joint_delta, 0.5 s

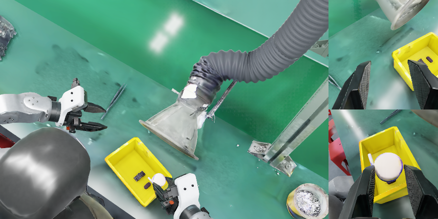R joints -67 -95 113 -30 77 -26 24, 189 -88 111, 31 86 -40, 83 -45 -33, 31. L joints -70 112 -92 -41 -81 -3 -14, 236 116 151, 54 -67 -51, -74 -66 9, 42. Camera 14 -213 964, 36 24 -90, 55 -83 0

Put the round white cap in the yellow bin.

R337796476548528785331493 L500500500500500500500501
